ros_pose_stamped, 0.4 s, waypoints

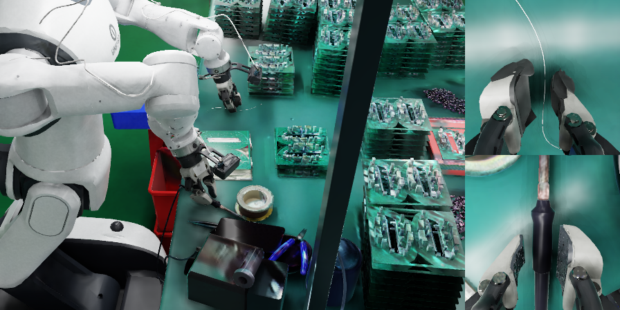R 334 -51 15, 40 -26 -88, -54 -84 0, 28. L 380 372 13, 29 -1 -96, -3 -100 0, 14. Camera 428 -1014 981, -3 76 -65, 100 4 0
right_pose: {position: {x: 0.3345, y: -0.0508, z: 0.0145}, orientation: {x: 0.931, y: -0.273, z: 0.233, w: 0.069}}
right_gripper: {position: 0.0285}
left_pose: {position: {x: 0.3799, y: 0.3716, z: 0.0126}, orientation: {x: 0.989, y: -0.016, z: 0.147, w: 0.003}}
left_gripper: {position: 0.0144}

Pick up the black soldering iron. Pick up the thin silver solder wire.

right_pose: {position: {x: 0.3342, y: -0.0508, z: 0.0146}, orientation: {x: 0.931, y: -0.273, z: 0.232, w: 0.069}}
right_gripper: {position: 0.0281}
left_pose: {position: {x: 0.3805, y: 0.3721, z: 0.0110}, orientation: {x: 0.989, y: -0.016, z: 0.146, w: 0.003}}
left_gripper: {position: 0.0137}
